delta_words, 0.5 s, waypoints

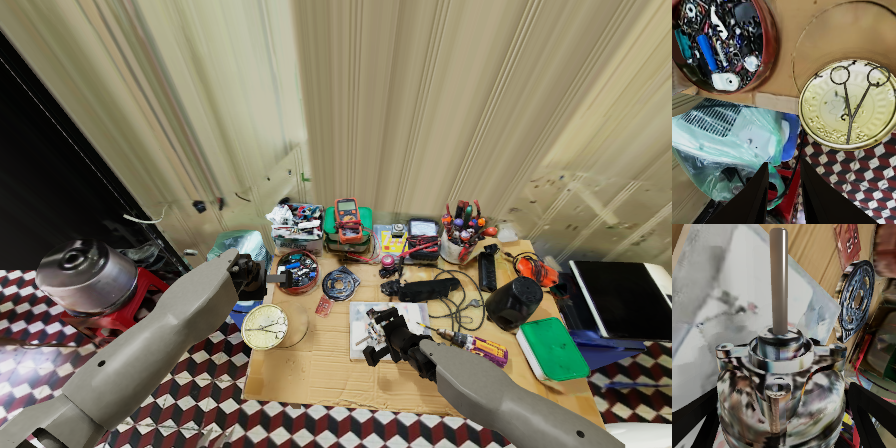R 124 871 301, -33 75 58, -37 -67 65, 89. L -227 775 382, 0 97 25, 2 25 -97, 23. Base. Camera 936, -1 79 62, 100 2 0

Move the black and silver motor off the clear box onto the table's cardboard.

R down 1 near 1 tipaway 0 close 42 L right 0 tipaway 0 open 1 B500500500
